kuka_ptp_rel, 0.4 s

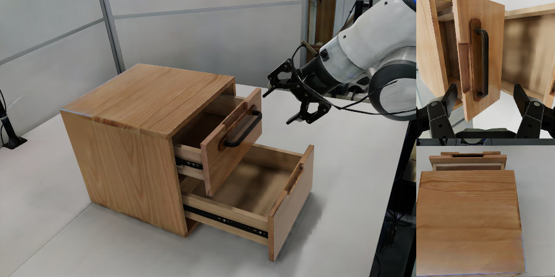R joints 5 -48 -2 -153 -2 150 91, 466 29 343, 71 6 -70, -70 -5 -71, 78. Camera 128 733 765, 52 -67 -53, -82 -56 -9

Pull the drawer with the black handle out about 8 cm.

PTP_REL {A1 -0.08, A2 -1.52, A3 0.05, A4 0.15, A5 0.27, A6 -1.45, A7 -0.20}
GRIP(87.6)
